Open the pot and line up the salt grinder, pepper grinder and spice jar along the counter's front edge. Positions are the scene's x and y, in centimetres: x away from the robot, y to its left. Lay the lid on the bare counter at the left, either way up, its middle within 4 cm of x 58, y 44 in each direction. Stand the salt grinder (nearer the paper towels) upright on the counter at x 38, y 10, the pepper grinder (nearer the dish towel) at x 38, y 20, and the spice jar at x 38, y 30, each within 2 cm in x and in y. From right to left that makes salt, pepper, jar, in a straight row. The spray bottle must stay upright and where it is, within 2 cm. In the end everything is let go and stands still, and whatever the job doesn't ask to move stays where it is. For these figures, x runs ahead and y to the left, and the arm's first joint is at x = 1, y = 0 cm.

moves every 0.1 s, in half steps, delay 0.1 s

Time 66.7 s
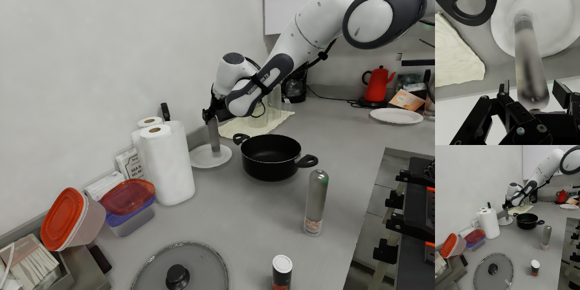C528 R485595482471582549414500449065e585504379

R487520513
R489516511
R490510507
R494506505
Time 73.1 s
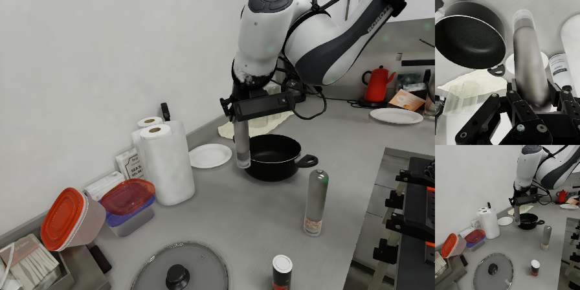C528 R511563403487581557403501476046e611446334

R557484406499510506490
R559484399499512506490
R554484416498508507490
R553484414499508508490
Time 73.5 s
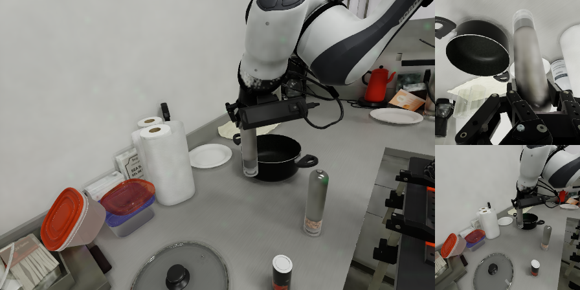C528 R515563391490581558402501481046e616444332

R556486412500508507490
R560486404500510507490
R554486419500508507490
R554490416500508507490
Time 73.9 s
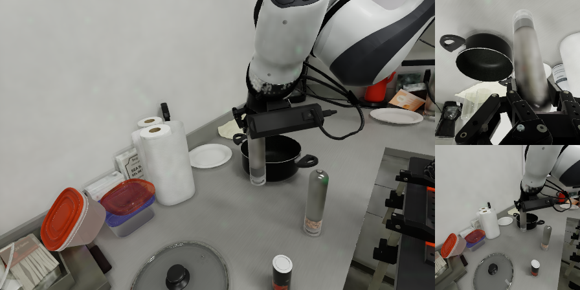C528 R519562379492581558401501484046e620442330

R557496416500508507490
R559500407499508506490
R553500421498506507490
R555508420498506507490
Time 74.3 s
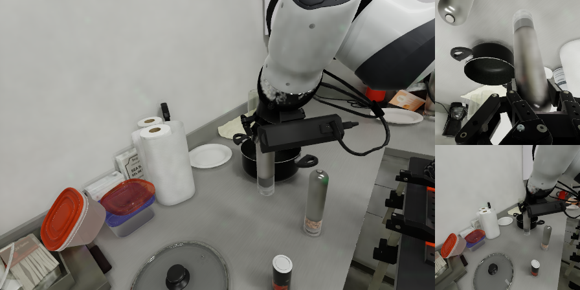C528 R523563368493580559401501487046e623441328

R558514421498506507490
R563522414496506505490
R555518427496506505490
R556530435498504504490
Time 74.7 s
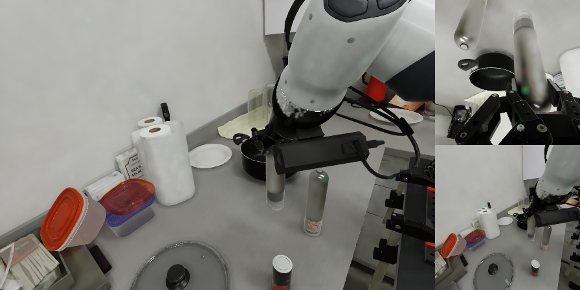C528 R527567357493580559401500488046e624441327

R553540441499504506490
R555556440499504506490
R546548452499504506490
R538562464
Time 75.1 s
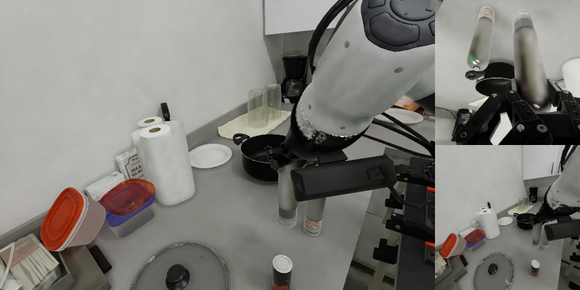C528 R532573349494581559401500490046e623441325

R529568475499500506490
R525574481498500507490
R524572482498498507490
R519554485498498507490
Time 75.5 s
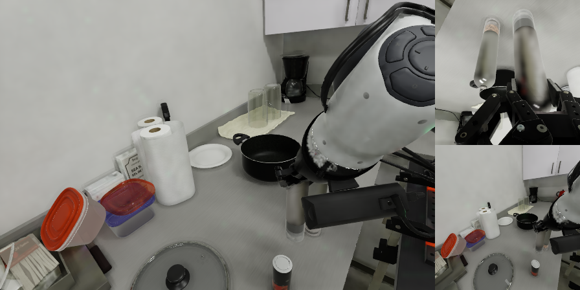C528 R536582346496580560400501491046e618443323

R517544487496498508490
R513536487496498508490
R511532489496498508490
R511530491496498508490
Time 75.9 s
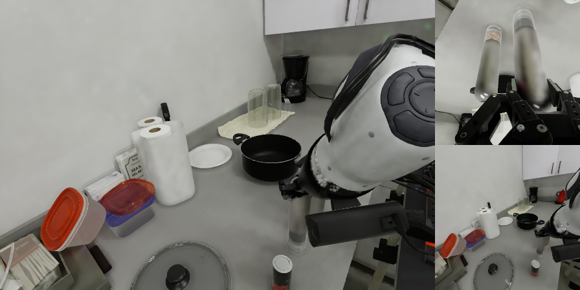C528 R537589345496580560400502491046e613445322

R511526491496498508490
R510524493496498508490
R510524493496500508490
R508522494496500508490
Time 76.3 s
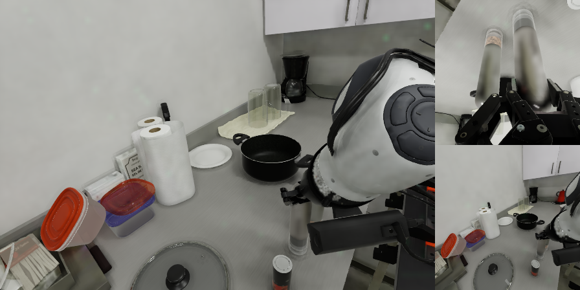C528 R538592345495580560400501491046e610446321

R507518492495498506490
R505512494493498508490
R505508494493498508490
R505504494494498509490
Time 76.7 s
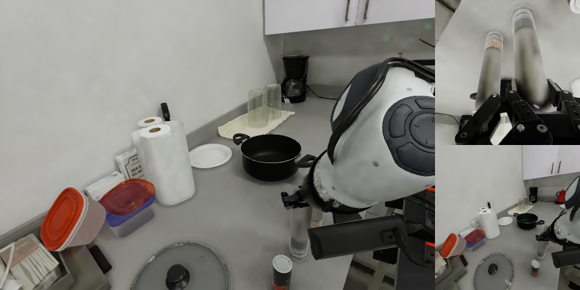C528 R538594345496580560400502491046e608447321

R506502495496498508490
R506502495495500506490
R508502494495500506490
R508502494495500506490
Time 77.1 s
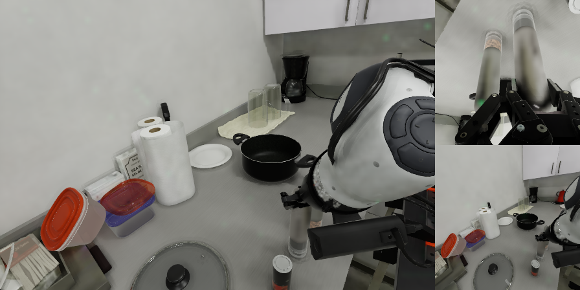C528 R538594345495580560400501490046e608447321

R508502494495500506490
R508502494495500506490
R508502494495500506490
R509502496495498506490
R512502499
R513500500
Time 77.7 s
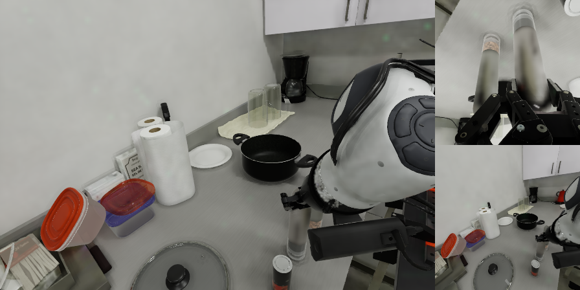C528 R537595344493580559400499490046e608447321

R511496501
R508494501
R507494500
R507494500
R507494500
R507494500
R508494501
R507494502
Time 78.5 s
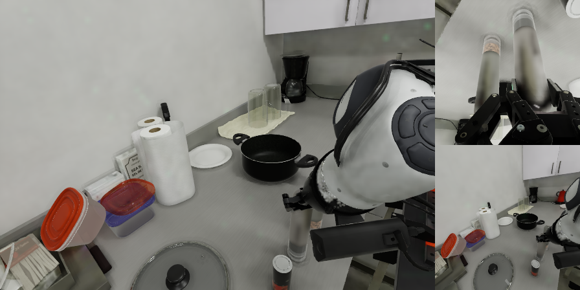C528 R538596344493581559401498490046e608447321

R506492501
R503490500
R503490500
R504490499
R504492499
R504492499
R504498499
R504504499
R503510500
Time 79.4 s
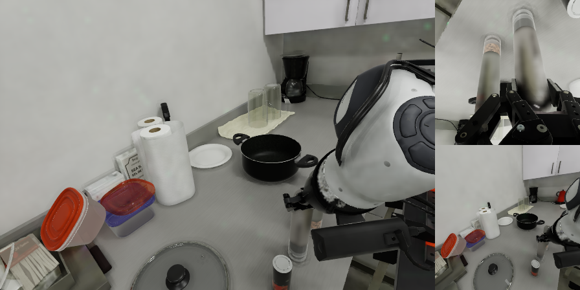C528 R538596344493581559401498490046e608447321

R503512500
R503516500
R501520502
R501520502
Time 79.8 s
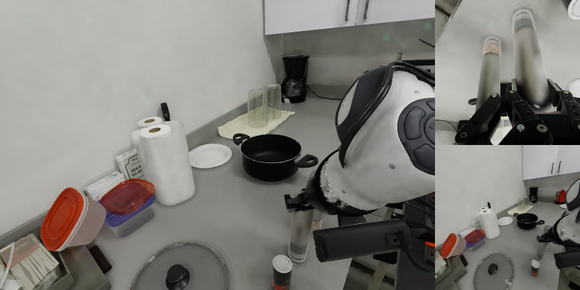C528 R539597344492581558401497490046e608447321

R500518503
R498512501
R498512501
R498512501
R498512501
R498512501
R498512501
R498512501
R498508501500502500525
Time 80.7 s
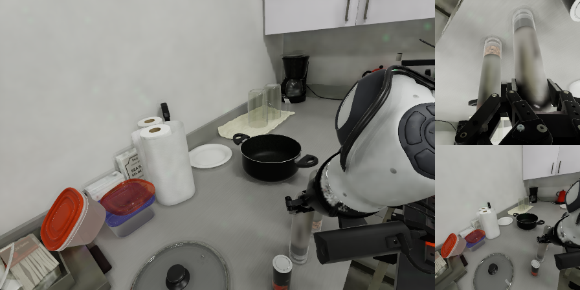C528 R539598344492581558401497490046e607447321

R498504501500502500525
R497502500500502500525
R499502498500500497518
R499484486500500497509
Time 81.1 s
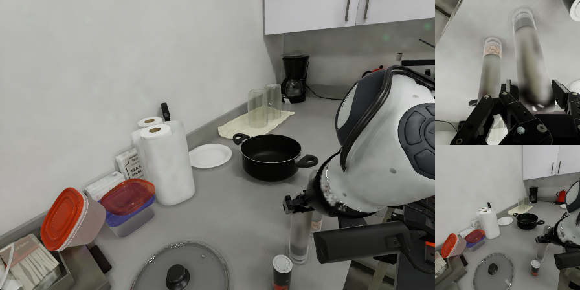C528 R539598344492581558401497490065e607447321

R502468473
R505438451
R510412434
R516390425
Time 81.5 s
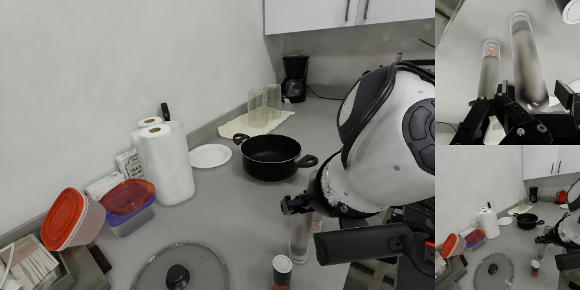C528 R538595341491581558401496491070e609446320

R523380422
R530392434
R534406446502500493500
R536438468502500493500
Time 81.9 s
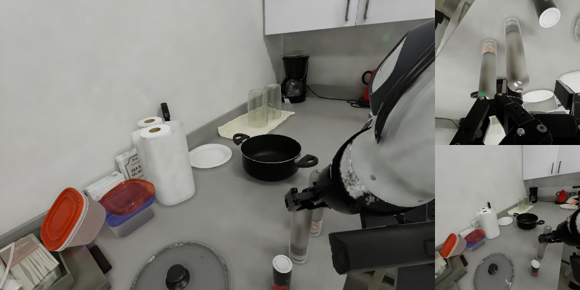C528 R537581329490581558401495490070e620442320

R533462484501500492500
R532482496501500492500
R530490497503500490500
R529490498503500490500
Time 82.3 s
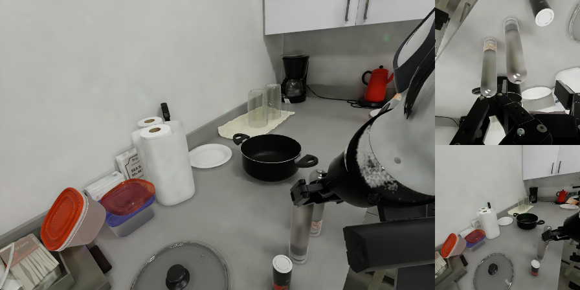C528 R538576327489581558401494490070e625441321

R526490498501500492500
R525488496501500492500
R525488496501500492500
R523488497501500492500
R523488497501500492500
R523488497501500492500
R523488497501500492500
R523488497501500492500
R522488496502500493500
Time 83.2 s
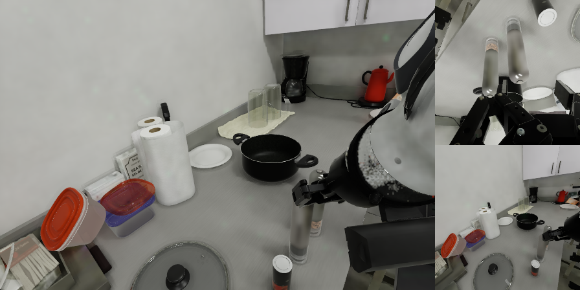C528 R539576327490581558401495490070e625441321

R516490495
R509494496
R506498498
hold
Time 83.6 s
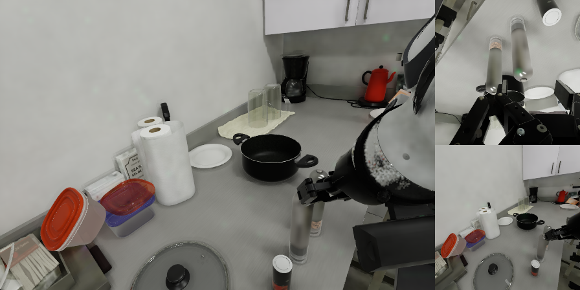C528 R541575327492581559401497490070e627441321

hold
hold
hold
hold
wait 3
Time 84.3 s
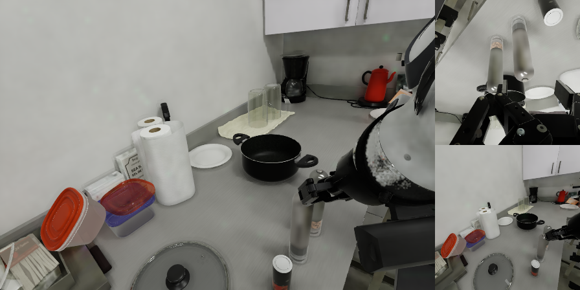C528 R541575327492581559401498490070e627441321

hold
hold
hold
hold
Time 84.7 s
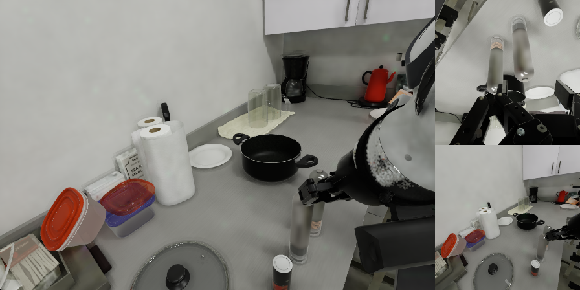C528 R541575326492581559401498490070e627441321

done
